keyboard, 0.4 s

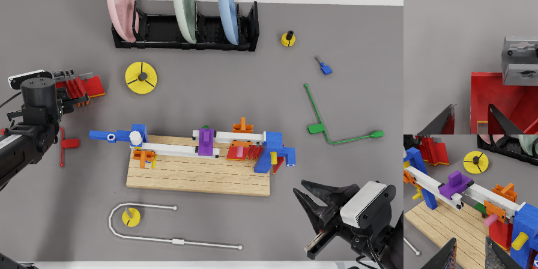R 195 581 171, -62 39 68, 76 12 64, 20. L -323 770 452, -23 61 76, 96 0 29, 21. Camera 853, 4 91 42, 100 -4 0

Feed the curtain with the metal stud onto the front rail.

R> x1
